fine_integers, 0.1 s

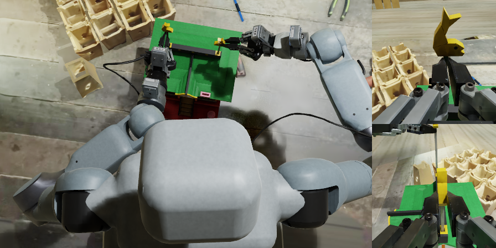R 448 -108 407, 20 91 -37, 98 -22 0, 10. L 474 60 431, 95 -18 -26, -19 -98 0, 4. Camera 13 18 1544, 17 -1 -99, -3 -100 0
44779,-10791,40671,-16704,-13389,-11361,979,47380,6007,43116,23923,-2247,18350,443

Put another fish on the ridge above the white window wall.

44751,-10867,39800,-16740,-13383,-11305,0,47378,6005,43109,23923,-2230,18329,0
